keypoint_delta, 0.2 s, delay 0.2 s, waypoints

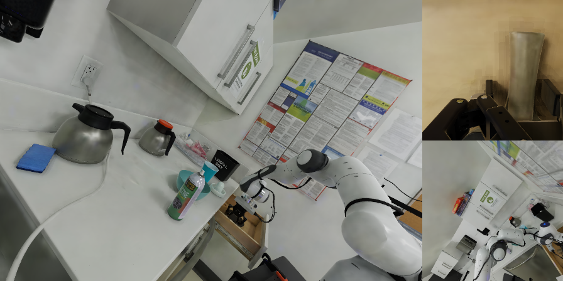R 476 535 968, -10 98 -18, -89 -1 46, 55. Camera 381, 9 15 98, 85 -53 0

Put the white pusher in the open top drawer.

R508448493497500503504501497
